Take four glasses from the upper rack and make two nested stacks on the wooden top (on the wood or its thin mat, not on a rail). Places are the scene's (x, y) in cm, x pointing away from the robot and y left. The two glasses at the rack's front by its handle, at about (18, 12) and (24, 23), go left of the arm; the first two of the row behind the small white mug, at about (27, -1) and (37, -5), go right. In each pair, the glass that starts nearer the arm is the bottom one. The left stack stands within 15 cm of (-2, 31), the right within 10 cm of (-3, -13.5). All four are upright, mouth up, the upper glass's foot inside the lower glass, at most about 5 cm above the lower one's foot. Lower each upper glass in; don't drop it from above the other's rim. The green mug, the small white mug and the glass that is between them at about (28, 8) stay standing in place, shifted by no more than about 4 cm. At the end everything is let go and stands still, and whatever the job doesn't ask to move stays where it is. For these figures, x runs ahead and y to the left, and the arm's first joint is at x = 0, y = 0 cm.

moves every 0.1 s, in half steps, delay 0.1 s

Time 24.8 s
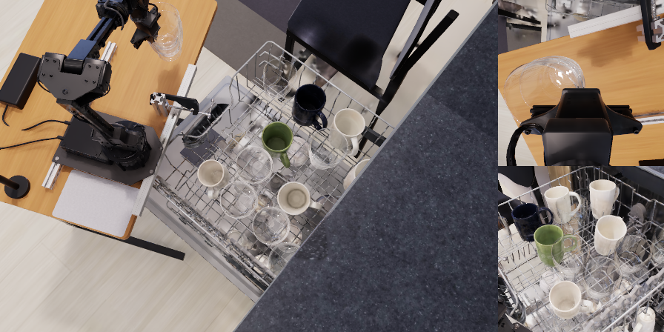C573 R433715395505599510550489586004

R501506497
R500506500
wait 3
R502500499499500498524
R500498500502500499524
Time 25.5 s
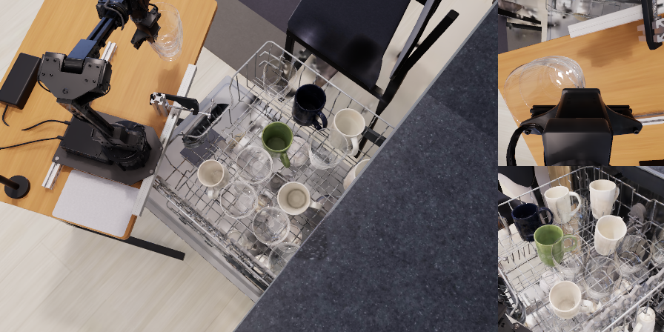C573 R434715395505599511550488586011

R499496498500500500517
R499494498
R498470494
R499448490
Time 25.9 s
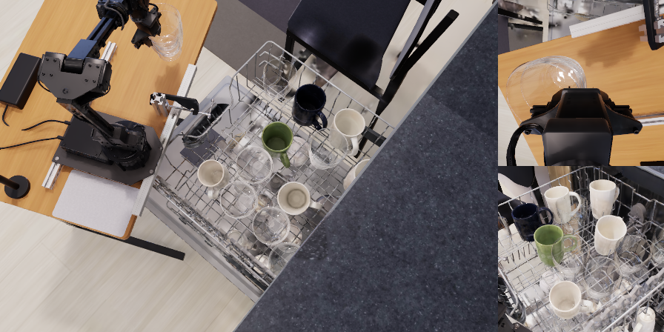C573 R434715395505599511550488586027

R514440474503506501500
R530450458503512501500
R543474447503516501500
R546494444501516504500
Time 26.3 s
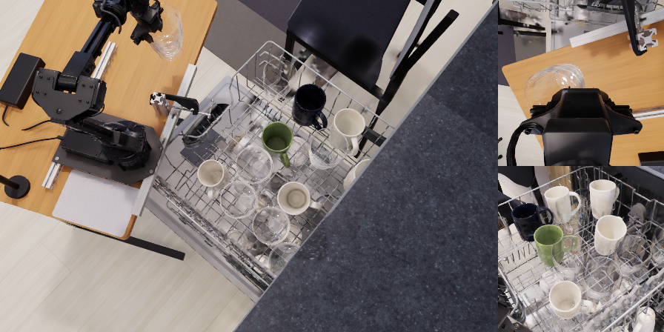C573 R438704390507599513555485582027

R549504441499518504500
R531504460499512503500
R529504462501512502500
R539508453501514502500
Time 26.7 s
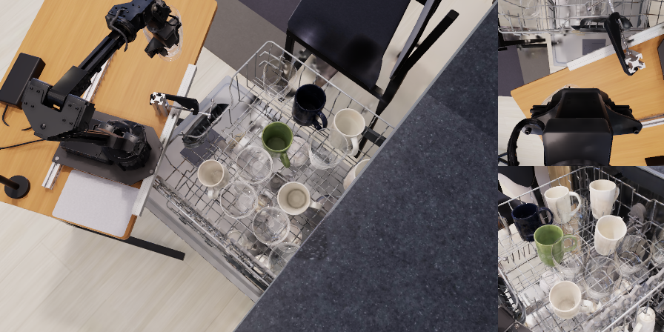C573 R447704382507599513563486576027

R547510441501518504500
R534506459503514503500
R535506460503514501500
R541508452503514503500
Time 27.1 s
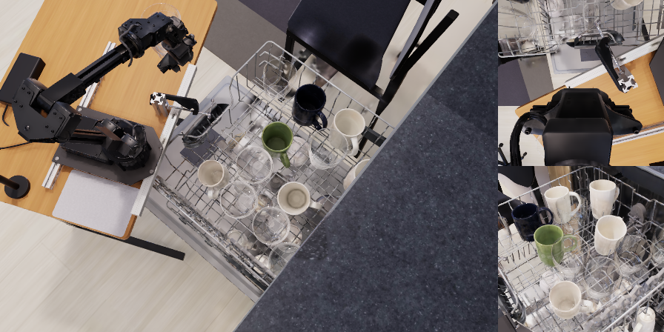C573 R455706373506599513570486570027

R546510444501518504500
R535506460501514502500
R533508461503514501500
R539514453503516503500
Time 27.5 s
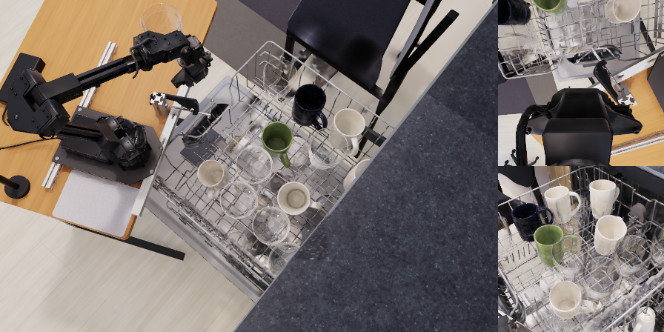C573 R463706365507599514577486562027

R544518443501520504500
R527516461501512504500
R521522463501512504500
R526532453501514504500
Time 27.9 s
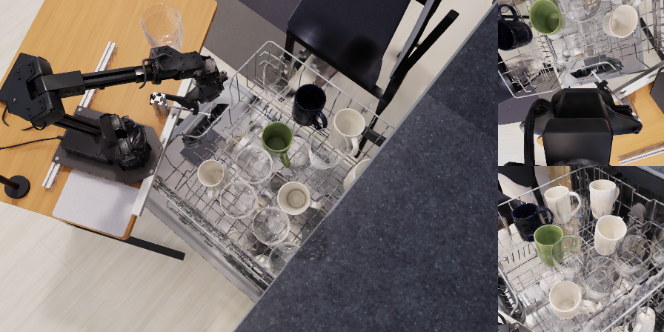C573 R471709356508598516583485554027

R528540442502516506500
R516530461502512506500
R514530461501512504500
R518540454503512503500
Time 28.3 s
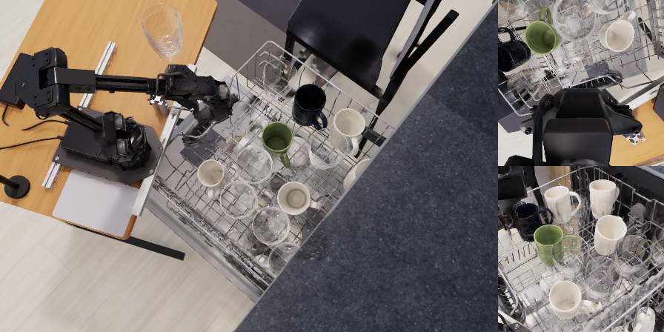C573 R477714348508598516587485546027

R519546445504516505500
R512534462502512506500
R512534462502510506500
R518540454503512503500
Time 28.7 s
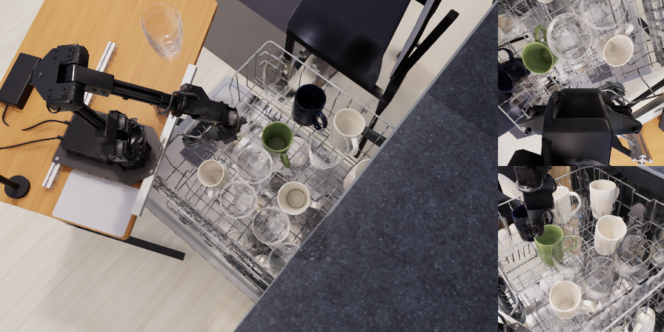C573 R481722339508598517591485539027

R522546446502516506500
R515532463501510504500
R517532463503510503500
R524536454504512501500
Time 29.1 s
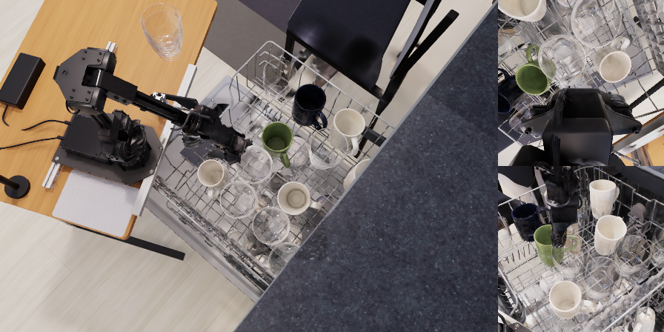C573 R484729331507598518594488531027

R525544445503516503500
R516532461503512503500
R517532463503510501500
R522536459502510499500
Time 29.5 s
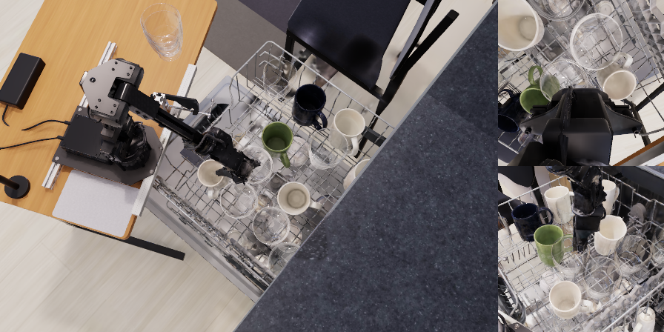C573 R488736323508598519597488522027

R520540459503512501500
R515532465503510503500
R509518482
R507518489
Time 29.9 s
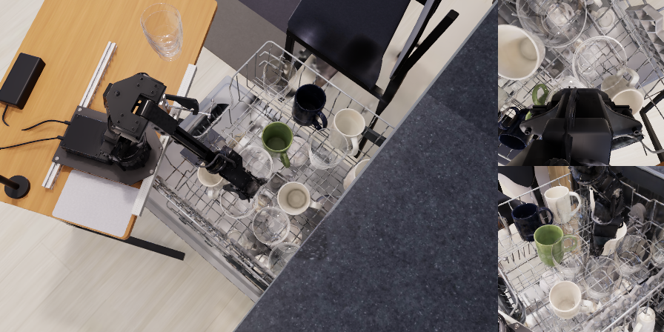C573 R492743316508598520598489515027

R509522490500502500500
R507522491502504499500
R506518492502504499500
R506514492
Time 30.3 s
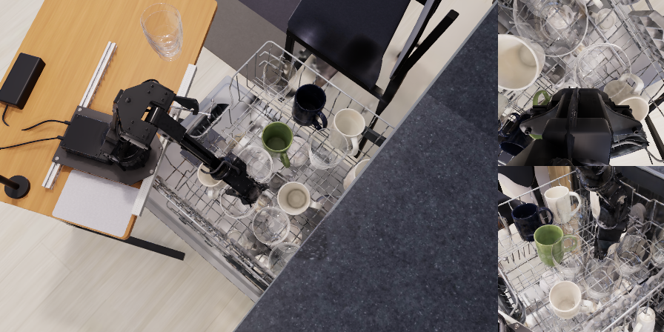C573 R494747314509598520598489514027

R506514494
R506512494500502500500
R504514494
R504512492
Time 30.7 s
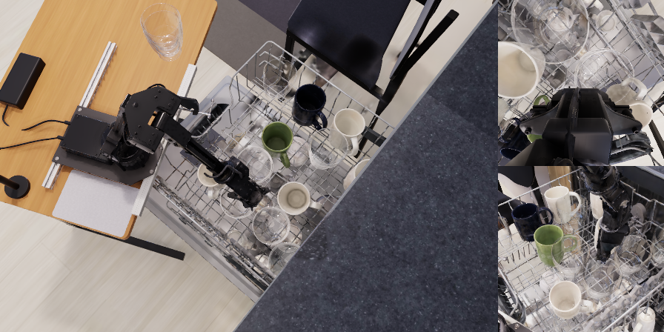C573 R495750313509598519599489512027

R502506495
R503500497
hold
hold
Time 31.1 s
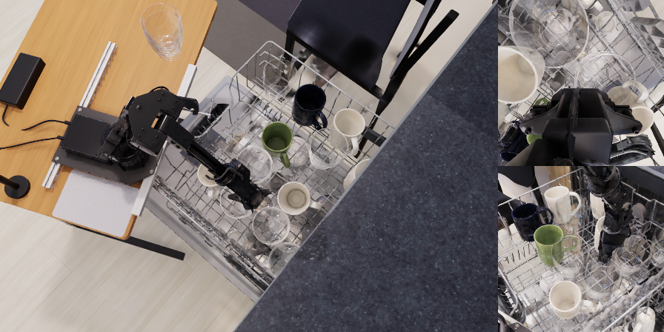C573 R495750312509598519599489512027

R503516503
R504532507
R503536508
R502528506
R504520505
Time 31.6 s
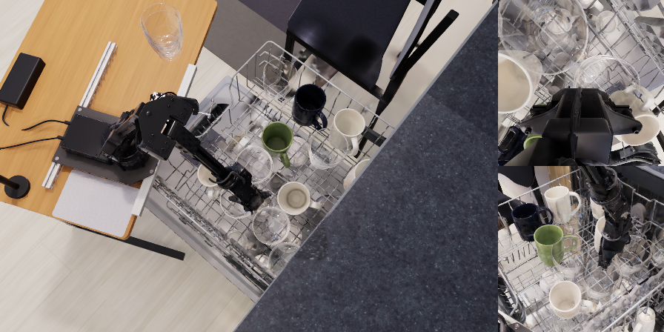C573 R495756312509598519599489510027

R504516505
R502516506
R504516507
R503516508
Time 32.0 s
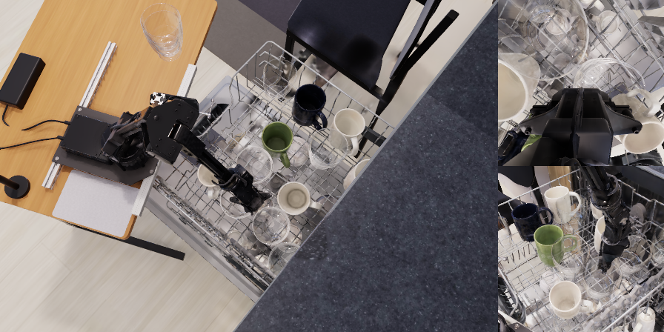C573 R496759313509598519599489510027

R502516506
R501510504503500501472
R501504504503500501472
R501500502500500500486
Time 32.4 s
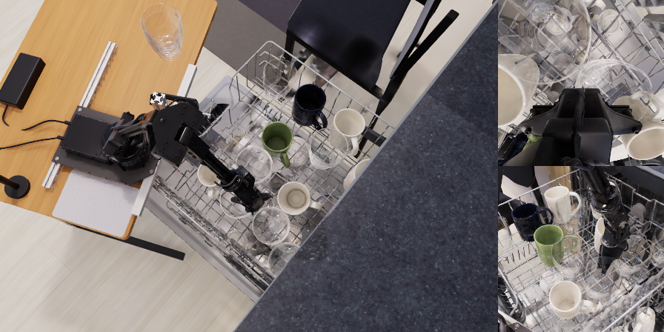C573 R497761313510598520599488510009

R497500503
R495500504
R497500503
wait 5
R494478496
R490456491
R487432487
